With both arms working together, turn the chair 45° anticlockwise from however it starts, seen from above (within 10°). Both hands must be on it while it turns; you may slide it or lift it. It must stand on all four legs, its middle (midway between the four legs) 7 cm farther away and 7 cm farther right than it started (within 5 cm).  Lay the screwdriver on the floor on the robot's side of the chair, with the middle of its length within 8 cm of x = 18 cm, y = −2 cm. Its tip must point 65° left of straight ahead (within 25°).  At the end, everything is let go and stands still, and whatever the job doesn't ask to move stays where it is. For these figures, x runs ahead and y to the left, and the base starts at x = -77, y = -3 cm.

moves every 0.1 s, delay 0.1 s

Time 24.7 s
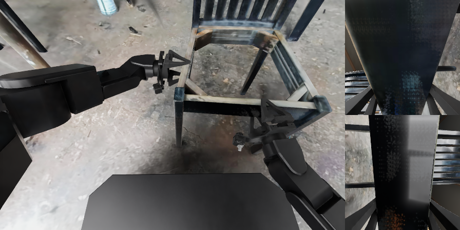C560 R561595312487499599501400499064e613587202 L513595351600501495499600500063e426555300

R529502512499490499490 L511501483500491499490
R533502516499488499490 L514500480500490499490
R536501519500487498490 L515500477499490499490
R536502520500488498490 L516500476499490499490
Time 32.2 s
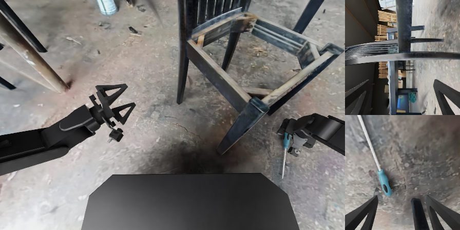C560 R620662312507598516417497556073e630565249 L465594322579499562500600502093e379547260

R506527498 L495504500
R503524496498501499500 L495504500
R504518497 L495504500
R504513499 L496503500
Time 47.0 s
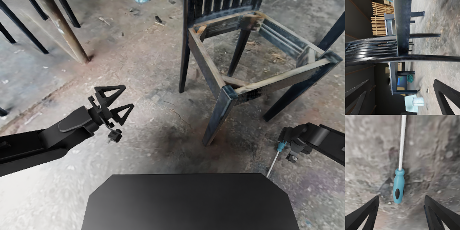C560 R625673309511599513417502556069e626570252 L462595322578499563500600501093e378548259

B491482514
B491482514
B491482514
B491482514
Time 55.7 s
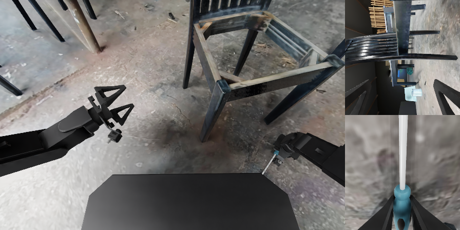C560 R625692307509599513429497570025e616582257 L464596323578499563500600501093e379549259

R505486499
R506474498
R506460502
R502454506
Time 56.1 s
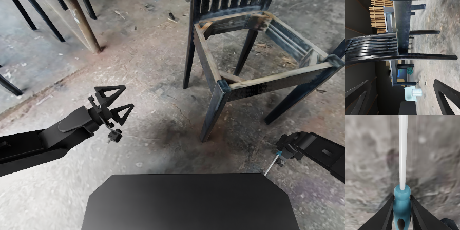C560 R627684305511599510430500571025e621578254 L464596323578499563500600501093e379549259

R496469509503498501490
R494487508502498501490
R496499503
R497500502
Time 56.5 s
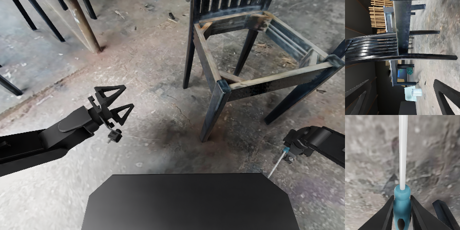C560 R627677306510599512429499570025e627573250 L464596323578499563500600501093e379549259

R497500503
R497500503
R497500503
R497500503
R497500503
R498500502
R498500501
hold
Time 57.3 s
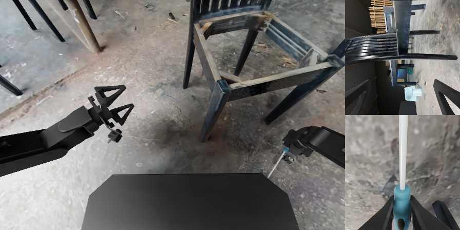C560 R627677306510599512429499570025e627573250 L464596323578499563500600501093e379549259

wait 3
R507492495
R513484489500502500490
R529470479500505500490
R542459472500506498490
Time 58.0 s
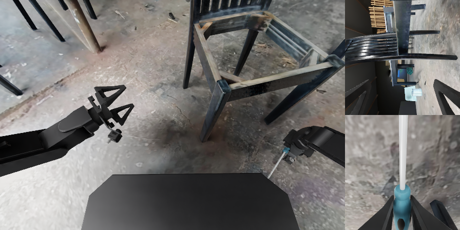C560 R628672303508599511431497572025e631568246 L464596323578499563500600501093e379549259

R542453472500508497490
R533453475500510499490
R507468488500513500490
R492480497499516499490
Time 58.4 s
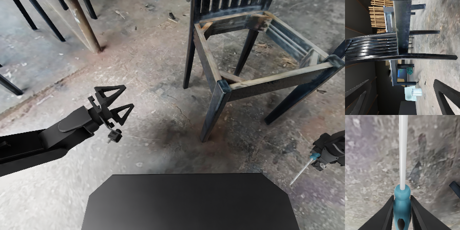C560 R642656291514599506445503583025e639559237 L464596323578499563500600501093e379549259

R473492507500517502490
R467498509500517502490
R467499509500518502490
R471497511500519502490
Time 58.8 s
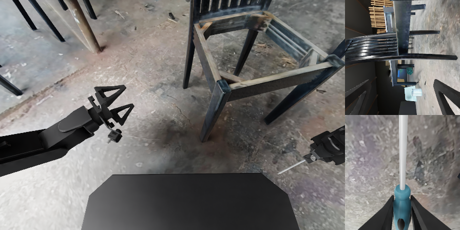C560 R631654292515599499468506595025e636565236 L464596323578499563500600501093e379549259

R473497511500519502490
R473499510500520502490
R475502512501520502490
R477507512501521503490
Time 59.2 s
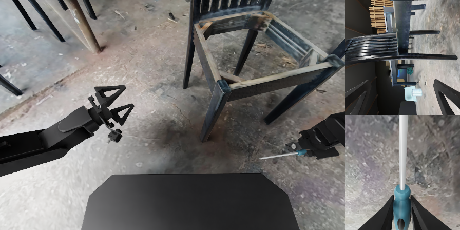C560 R621653294514599494494507600025e626579236 L464596323578499563500600501093e379549259

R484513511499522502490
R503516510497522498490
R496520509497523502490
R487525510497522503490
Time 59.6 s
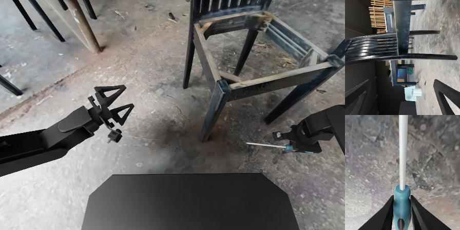C560 R617658299513599489522508597025e614589239 L464596323578499563500600501093e379549259

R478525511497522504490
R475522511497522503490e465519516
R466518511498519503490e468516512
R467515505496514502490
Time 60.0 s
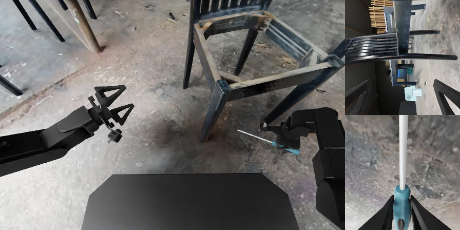C560 R607665304509598484548510587025e599598244 L464596323578499563500600501093e379549259

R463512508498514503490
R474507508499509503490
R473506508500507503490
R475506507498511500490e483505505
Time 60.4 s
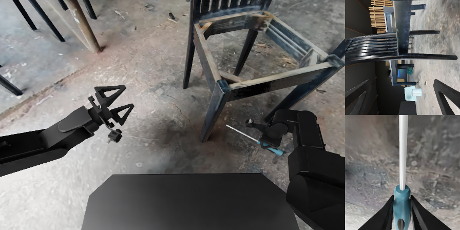C560 R596669306505598481559513580025e588603246 L464596323578499563500600501093e379549259

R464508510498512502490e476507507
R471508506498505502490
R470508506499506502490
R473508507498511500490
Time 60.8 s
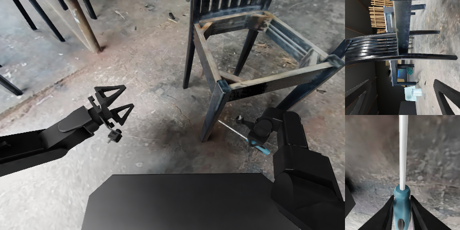C560 R584671309501598480569514571025e580605248 L464596323578499563500600501093e379549259

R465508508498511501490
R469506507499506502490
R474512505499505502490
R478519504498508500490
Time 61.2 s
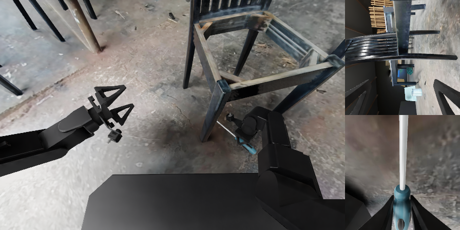C560 R573674312498598479577515562025e572606250 L464596323578499563500600501093e379549259

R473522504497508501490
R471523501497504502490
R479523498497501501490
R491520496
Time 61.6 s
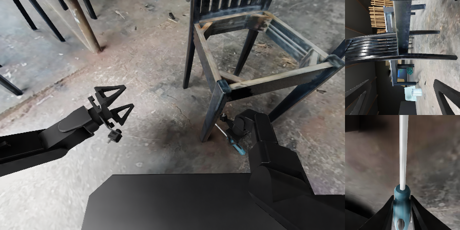C560 R565682314495598479583516554025e569606253 L464596323578499563500600501093e379549259

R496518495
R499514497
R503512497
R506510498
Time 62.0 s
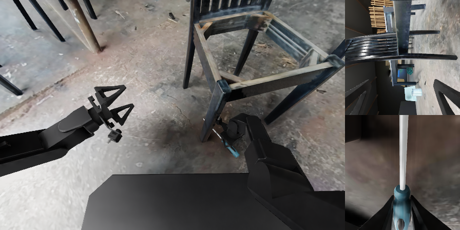C560 R562688313494597478582517554025e569605255 L464596323578499563500600501093e379549259

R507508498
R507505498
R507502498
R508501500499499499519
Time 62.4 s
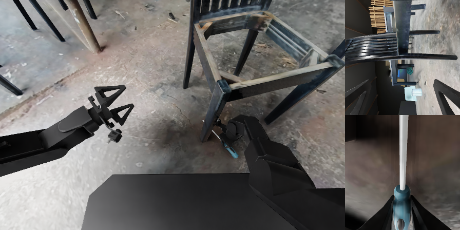C560 R561690312494597477582518554025e570604257 L464596323578499563500600501093e379549259

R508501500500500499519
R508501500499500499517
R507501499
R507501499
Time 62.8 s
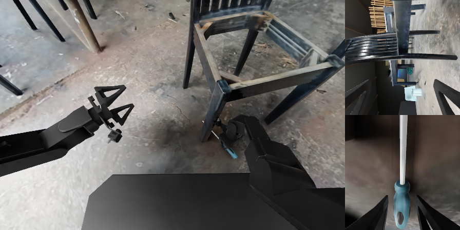C560 R562690313494597477582517554042e570604257 L464596323578499563500600501093e379549259

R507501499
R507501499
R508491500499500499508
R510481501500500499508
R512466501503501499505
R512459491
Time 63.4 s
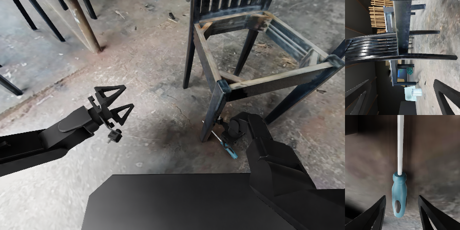C560 R566682312496597474581518556049e568605254 L464596323578499563500600501093e379549259

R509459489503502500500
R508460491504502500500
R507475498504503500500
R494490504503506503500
